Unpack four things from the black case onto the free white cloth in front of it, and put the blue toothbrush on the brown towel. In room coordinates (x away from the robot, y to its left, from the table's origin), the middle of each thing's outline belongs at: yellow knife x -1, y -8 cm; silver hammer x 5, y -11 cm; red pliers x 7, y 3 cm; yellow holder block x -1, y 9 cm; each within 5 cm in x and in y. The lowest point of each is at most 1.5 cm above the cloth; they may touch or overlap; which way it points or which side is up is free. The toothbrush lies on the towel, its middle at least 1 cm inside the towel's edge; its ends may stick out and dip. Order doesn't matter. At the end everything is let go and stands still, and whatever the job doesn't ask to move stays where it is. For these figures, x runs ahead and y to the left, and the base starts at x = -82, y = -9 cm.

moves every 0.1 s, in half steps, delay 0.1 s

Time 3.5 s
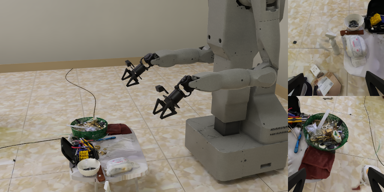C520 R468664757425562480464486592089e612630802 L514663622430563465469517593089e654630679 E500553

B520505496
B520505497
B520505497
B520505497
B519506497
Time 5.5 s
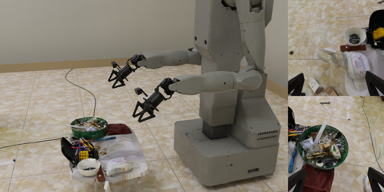C520 R447664750424562482467486593089e593630790 L489663614429563467472517594089e631630666 E500553

B520506497
B520506497
B520506497
B520505496
B520505496
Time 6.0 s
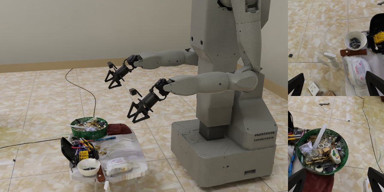C520 R442664748424562483467486594089e587630787 L482663611429563468472517595089e624630663 E500553

B520505497
B519506497
B519506497
B519506497
B520505497
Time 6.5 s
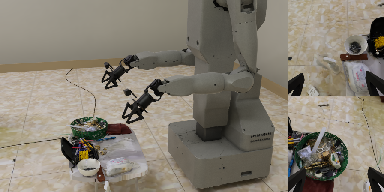C520 R437664746424562483468486594089e583630784 L477663609429563469473517595089e619630660 E500553

B520505497
B520505497
B520506497
B520506497
B520506497
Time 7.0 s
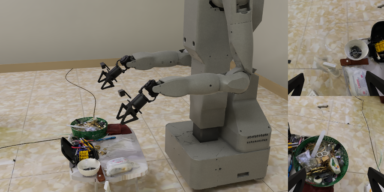C520 R431664744424562484469486594089e578630782 L470663607428563469474517595089e613630657 E500553

B520506497
B520505497
B519505497
B519505497
B519505497
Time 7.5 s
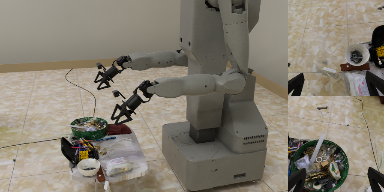C520 R426664743423562485470486594089e573630779 L464663605428563470474517595089e607630654 E500553

B520506497
B520506497
B520506497
B520506496
B520505497
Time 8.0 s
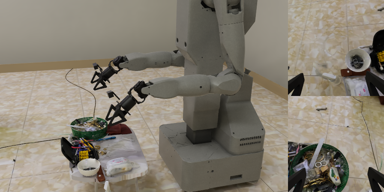C520 R421664741423562485470486594089e568630776 L457663604428563470475517595089e601630651 E500553

B520505497
B519505497
B519506497
B519506497
B520506497
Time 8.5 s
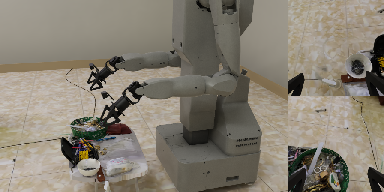C520 R415664739423562486471486595089e562630773 L450663602428563471476517596089e594630648 E500553

B520506497
B520505497
B520505497
B519505497
B519506496
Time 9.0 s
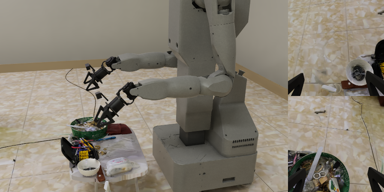C520 R410664738423562486472486595089e557630771 L445663600428563471477517596089e589630645 E500553

B519506497
B520506497
B520506497
B520505497
B520505497
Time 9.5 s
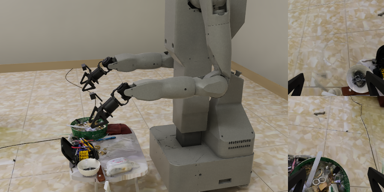C520 R405664736423562487472486595089e552630768 L438663598427563472477517596089e583630642 E500553

B519505496
B519506497
B519506497
B520506497
B520506497
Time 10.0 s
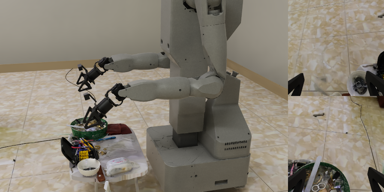C520 R399664735423562488473486595089e547630765 L431663596427563472478517596089e576630639 E500553

B520505497
B520505497
B520505497
B519506497
B519506497
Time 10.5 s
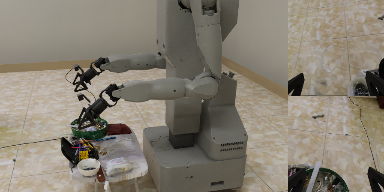C520 R393664733423562488474486596089e542630763 L425663595427563473479517596089e570630637 E500553

B519506497
B519505497
B520505497
B520505497
B520506496
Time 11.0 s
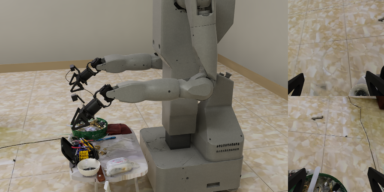C520 R389664732423562489475486596089e537630760 L419663593427563473480517596089e564630634 E500553

B515505497
B510504499
B505503499
hold
hold
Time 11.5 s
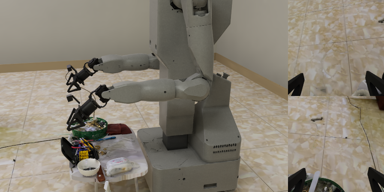C520 R385664731423562489475486596089e534630759 L415663592427563474480517597089e560630632 E500553

hold
R513508497500500498500 L501508513500504498500
R526516493501500496500 L503516525501506494500
R546532485500500492460 L504528540500512490460
R566544477499498487460 L504538556501516486460
R569546476499498485461 L507540553501516486460
R566544477501498488481 L508540547501514486479
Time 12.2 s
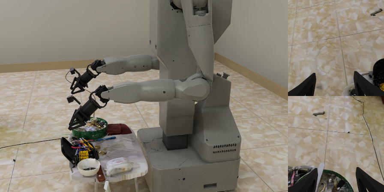C520 R395671728427568488473488596039e540630758 L415669603429569482491516598039e561630631 E500553

R563540481501500488500 L508540549499514485495
R566540479501500488500 L507544555499516484500
R548532484500498492500 L503526535500512490500
R548532484500498492500 L500522531500512492500
R554534485500500490500 L504530540500514490500
